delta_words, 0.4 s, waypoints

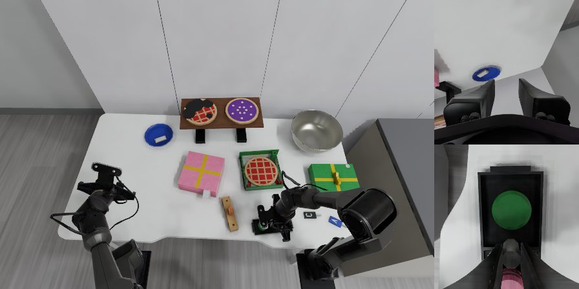R 211 950 268, -16 99 -4, -9 3 100, 15. L -338 772 351, -15 71 68, -95 -29 10, 29. Camera 982, 0 84 55, 100 0 0

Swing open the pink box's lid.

R left 2 down 2 away 2 tipaway 1 cw 1 tipleft 1 open 17 L right 0 tipaway 0 open 1
